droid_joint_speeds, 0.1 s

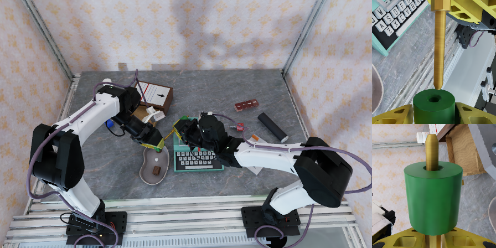R joints 48 83 39 24 0 90, 284 23 183, 61 71 -34, -23 -25 -94, 9. L joints -18 96 76 -77 51 17, 211 85 183, -36 -69 -63, -38 -50 77, 28. Camera -161 14 866, 56 -3 -83, -4 -100 1

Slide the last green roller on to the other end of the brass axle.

[0.00, 0.00, 0.00, 0.00, 0.00, 0.00, 1.00, -0.01, -0.02, -0.02, 0.01, 0.00, -0.01, 0.82]
